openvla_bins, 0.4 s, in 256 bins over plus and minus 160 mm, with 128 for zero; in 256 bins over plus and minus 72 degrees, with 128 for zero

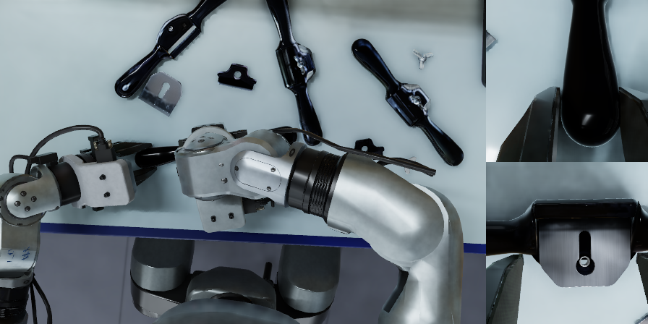R -35 -23 686, 0 -16 99, -99 14 2, 52. L -126 -4 706, 73 -25 63, 15 97 21, 26. Camera 704, 1 22 -97

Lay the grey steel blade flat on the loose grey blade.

128 127 130 128 128 128 164 128 128 128 128 128 128 0
